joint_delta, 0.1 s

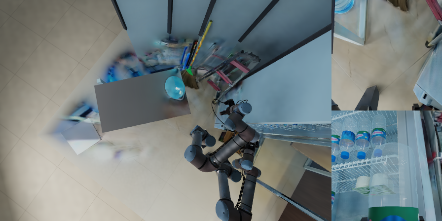R joints 118 -125 143 -170 -95 3, 314 77 266, 83 33 -45, -37 93 0, 52. L joints 106 -119 91 -63 -90 127, 197 406 357, 0 0 -100, 94 -35 0, 50. Camera -272 614 1488, 6 9 -99, 82 -58 0

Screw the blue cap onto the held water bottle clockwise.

R482463519516462519461 L500500500500500500501
